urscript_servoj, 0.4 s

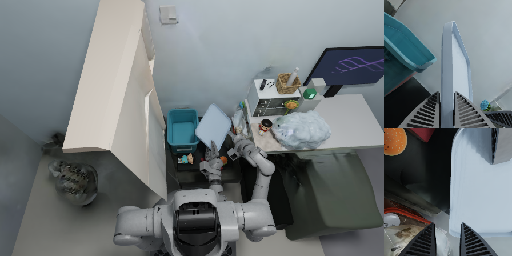R joints -59 -6 23 -129 -77 56 69, 538 -261 146, 74 14 -66, 42 66 62, 42. L joints 60 -11 58 -71 -23 -49 40, 483 -129 146, 100 -1 -7, 4 -69 72, 22. Camera -128 21 1352, 52 -3 -86, -5 -100 1
servoj([-1.0223, -0.0973, 0.3992, -2.2599, -1.3506, 0.9703, 1.2044]) # right
rq_move(165) # right
servoj([1.0408, -0.1979, 1.0081, -1.2354, -0.4084, -0.8599, 0.6961]) # left
rq_move(208) # left

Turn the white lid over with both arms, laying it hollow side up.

servoj([-1.0279, -0.1454, 0.3825, -2.2480, -1.3288, 0.9292, 1.1902]) # right
rq_move(161) # right
servoj([1.0117, -0.1793, 1.0505, -1.2280, -0.4331, -0.8846, 0.7265]) # left
rq_move(255) # left
